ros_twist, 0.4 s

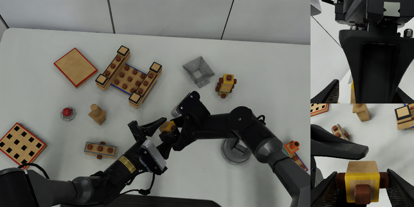R 294 -29 169, 10 72 -69, 82 -46 -35, 54. L 291 -22 177, 76 -63 -13, -56 -55 -62, 51. Camera 28 -14 943, 40 4 -92, 9 -100 0

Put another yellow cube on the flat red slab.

right_twist: {linear: {x: -0.001, y: 0.001, z: 0.000}, angular: {x: 0.00, y: 0.00, z: 0.00}}
right_gripper: {position: 0.012}
left_twist: {linear: {x: -0.002, y: -0.001, z: 0.000}, angular: {x: 0.00, y: -0.01, z: 0.01}}
left_gripper: {position: 0.000}
